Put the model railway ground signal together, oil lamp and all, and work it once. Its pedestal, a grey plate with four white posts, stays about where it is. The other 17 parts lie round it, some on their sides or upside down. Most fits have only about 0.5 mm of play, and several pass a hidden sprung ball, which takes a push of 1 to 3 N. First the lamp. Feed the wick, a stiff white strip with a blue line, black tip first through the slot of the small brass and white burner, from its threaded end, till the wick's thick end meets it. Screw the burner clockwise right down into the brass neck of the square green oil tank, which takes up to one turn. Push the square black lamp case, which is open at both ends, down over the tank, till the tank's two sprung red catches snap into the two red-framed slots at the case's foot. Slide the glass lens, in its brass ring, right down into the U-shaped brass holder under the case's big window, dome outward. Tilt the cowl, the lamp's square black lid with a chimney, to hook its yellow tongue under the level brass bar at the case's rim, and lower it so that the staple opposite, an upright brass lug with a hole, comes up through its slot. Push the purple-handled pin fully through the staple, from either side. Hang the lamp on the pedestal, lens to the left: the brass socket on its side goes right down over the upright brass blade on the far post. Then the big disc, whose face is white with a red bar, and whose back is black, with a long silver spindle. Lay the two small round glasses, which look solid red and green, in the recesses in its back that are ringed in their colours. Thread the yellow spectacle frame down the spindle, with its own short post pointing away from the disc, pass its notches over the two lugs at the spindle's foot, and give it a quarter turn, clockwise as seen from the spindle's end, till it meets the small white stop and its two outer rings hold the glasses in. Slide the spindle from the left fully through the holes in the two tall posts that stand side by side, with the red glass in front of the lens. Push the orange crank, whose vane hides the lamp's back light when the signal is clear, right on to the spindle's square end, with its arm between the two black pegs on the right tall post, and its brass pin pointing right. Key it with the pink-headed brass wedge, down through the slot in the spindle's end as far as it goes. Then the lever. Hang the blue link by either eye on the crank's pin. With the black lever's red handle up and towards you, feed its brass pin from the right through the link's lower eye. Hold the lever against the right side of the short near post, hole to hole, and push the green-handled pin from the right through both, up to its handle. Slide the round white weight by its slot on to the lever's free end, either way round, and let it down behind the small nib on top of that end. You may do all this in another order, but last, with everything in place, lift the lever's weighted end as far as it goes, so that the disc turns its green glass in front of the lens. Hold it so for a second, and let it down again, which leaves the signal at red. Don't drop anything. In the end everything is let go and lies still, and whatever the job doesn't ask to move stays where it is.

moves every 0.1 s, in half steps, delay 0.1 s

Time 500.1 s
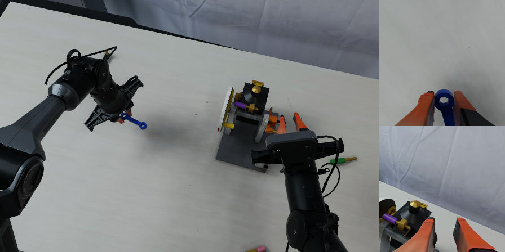C565 R549664331501521598598480503020 L457707351521598506571481568018

R452530489495500530500 L584476457491488471490
R449532486493502532500 L592472453490488467490
R449534486493502532500 L593470453490488467490
R451534485493502532500 L590470456490488467490
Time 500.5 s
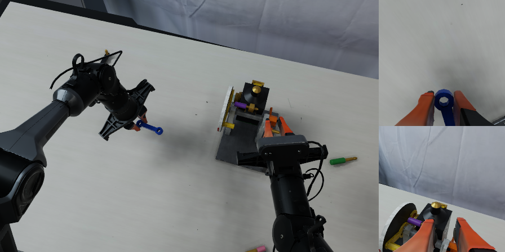C565 R540667329497522597600499503020 L469705343535594502563475574018

R453536483493504532500 L588468454488486468490
R452536479493504532500 L585466453488484468490
R456534478493504531500 L580464456489484470490
R455536476491504531500 L579462454486484468490
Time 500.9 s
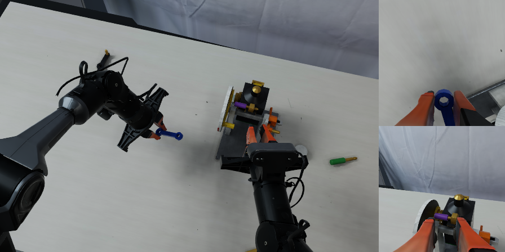C565 R531669326494523597598517502020 L482703336548588499553472580018

R455538474491504531500 L581458452484484469490
R459538475491504529500 L574460455485486471490
R458540473489506530500 L573458453485484471490
R456542470489506531500 L573454452482484469490
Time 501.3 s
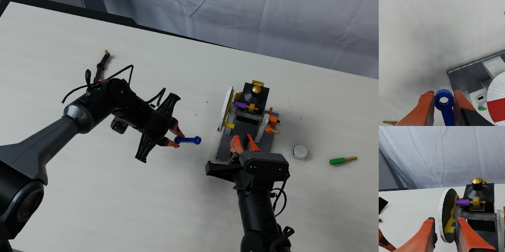C565 R524672323492525597594533500020 L492699329559581496543472586018

R462540472490506527500 L564458458483486473490
R464544472488506528500 L543468473489490482490
R466542471488506526500 L523478486495494489490
R467542473487506524500 L513484495499496494490
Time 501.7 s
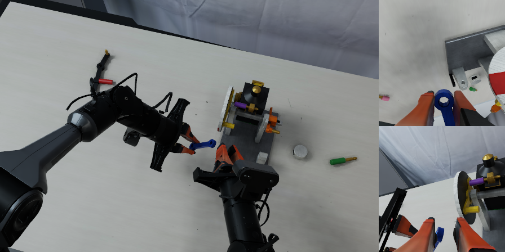C565 R516676318489528596586551495020 L499696324567574495536475590018

R479536480491506514500 L509486496
R483536490492506510500 L509486496
R486534495492504508500 L509486496
R485532499494504508500 L507488496
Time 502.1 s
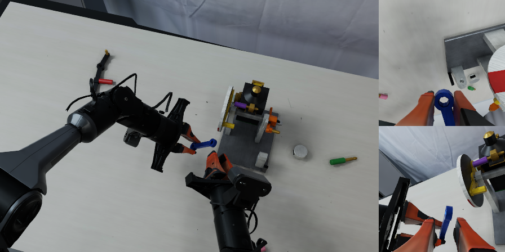C565 R513679316490530595581558490020 L500695324567574495535474590018

R484526502494502508500 L505492497
R484524502496502507500 L503496497
R484522502496502507500
R484522500496502507500
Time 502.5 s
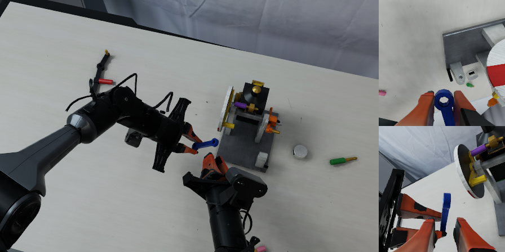C565 R511682316489532594578562488020 L500694323568573495534474590018

R486518501497502505500
R492514500
R496512499
R496510499
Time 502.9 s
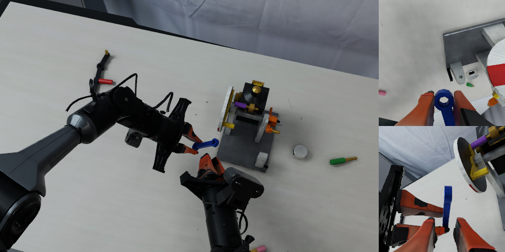C565 R510683317489532594576564487020 L500694323568573495534474590018

R496510499
R498510499
R498508500
R498504500
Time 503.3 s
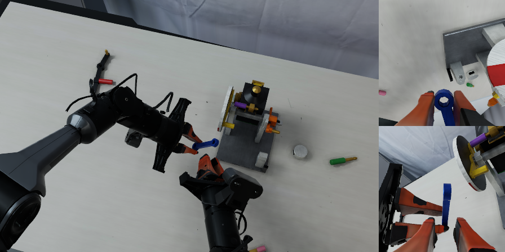C565 R509684316490533594576563486020 L500694323568573495534474590018

hold
hold
hold
hold
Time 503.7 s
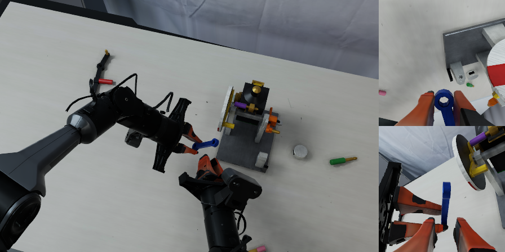C565 R509684316490533594577563487020 L500694323568573495534474590018

R498508517
R493514532
R493512531
R497510530
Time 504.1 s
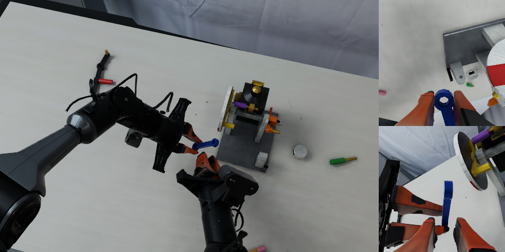C565 R508686320490532594577562487020 L500694323568573495534474590018

R498508527
R500508527
R499508523
R499508515
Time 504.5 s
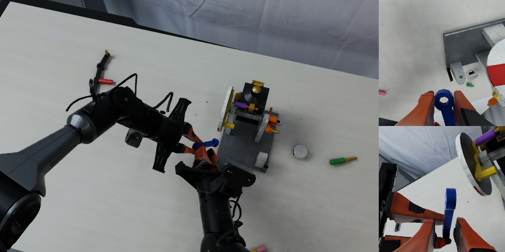C565 R507686324490532594577563487020 L500694323568573495534474590018

R499508513
R499508515
R500508516
R499508515
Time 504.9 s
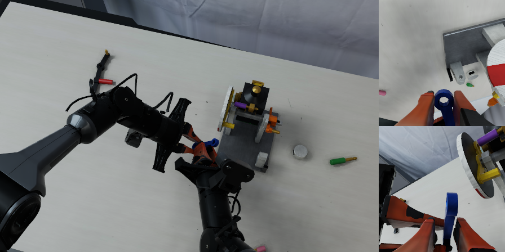C565 R507687326490532594577563487020 L500694323568573495534474590018

R498508511
R499506506
R501506504
R500504502
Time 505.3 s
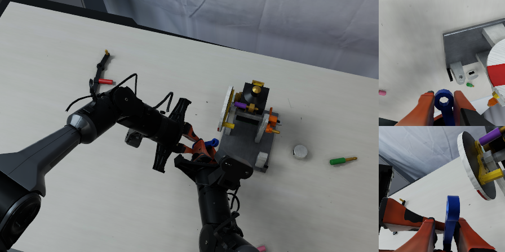C565 R507688327490532594577563487020 L500694323568573495534474590018

R500504502
hold
R500502502500500502481
R500500500500500500481
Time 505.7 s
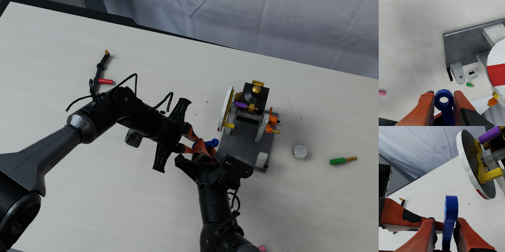C565 R507688327490533594576563486007 L500694323568573496534474590018

R500500500500500500493
R500498500500500500494
R500498500500500500494
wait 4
R521516493496500491494 L500500500500500500514
R542532488490498484494 L500500498500500500512
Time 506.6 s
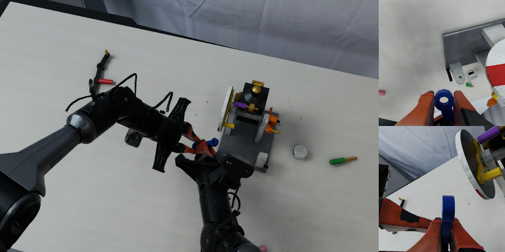C565 R508689327490534594578562486007 L500694323568573496534474590024

R562548477484498475494 L500500500500500500509
R571554470483498473494 L498500500
R566548467483496473494
R568542467484498475494 L490494502
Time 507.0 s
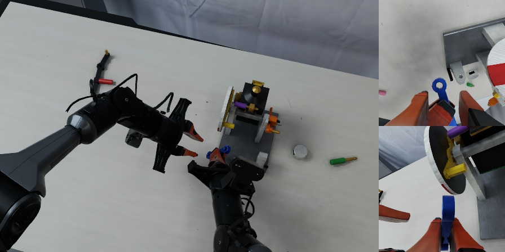C565 R519698323495544590585549481007 L500694323568573496534474590029

R572538464484498475494 L484488504
R574536464486500475494 L482484502
R579520471489504478494 L476478504
R585504477493508479494 L471476501
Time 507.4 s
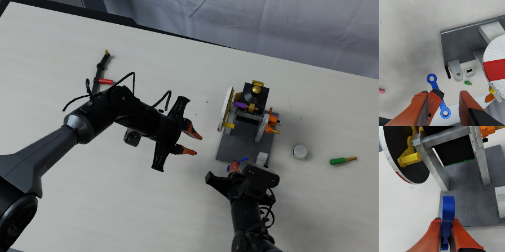C565 R532704318501552586590536477007 L499691323569572497533473590029

R586492483496510483494 L469474501
R595468493503520485494 L469458509501498498500
R605448501509528487494 L469442518502496493500
R609430509516534490494 L485426532506488484500
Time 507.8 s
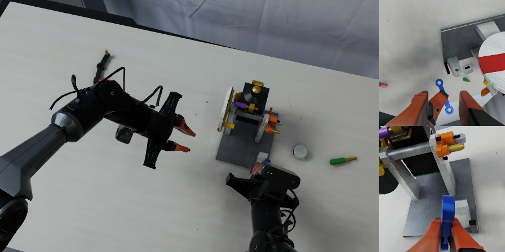C565 R547698318514550586590529468007 L495685325571571499530472591029

R610420512518536491494 L503418545509482477500
R599424519518532488494 L518424549508480473500
R591432525515528486494 L525430552508478473500
R578446524511522485494 L525442552508478475500
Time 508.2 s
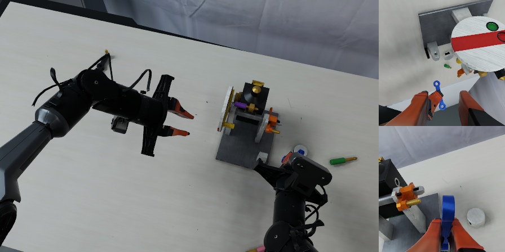C565 R562688322531542586586527456007 L498675331579561508518466592029

R550486535501508479494 L526442555508474473500
R525524545493496473494 L529440561507472471500
R511534538490492478494 L522450550507478478500
R496548534489488480494 L518452547505478478500
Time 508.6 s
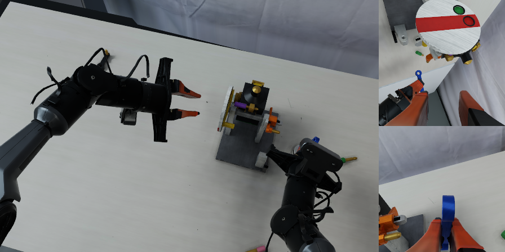C565 R566690328534541585588517456007 L503668338584551520501462592029

R486554534487484481494 L516456548505476478500
R483558533488482482494 L515458546504478481500
R469554532488484484494 L510454543503476479500
R454552532488486486494 L504452540503476479500
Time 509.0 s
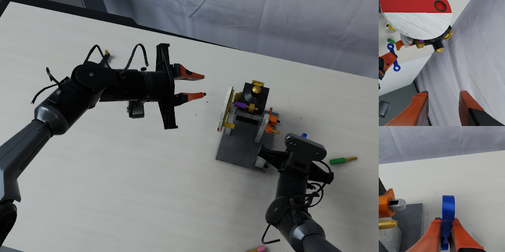C565 R563701334530545584593504464007 L506661344586540533483462591029

R447548529489486488494 L499454537501476479500
R461532518494490493494 L479446515497476478500
R483516506 L460440495494474477500
R496506501 L465452492494482483500
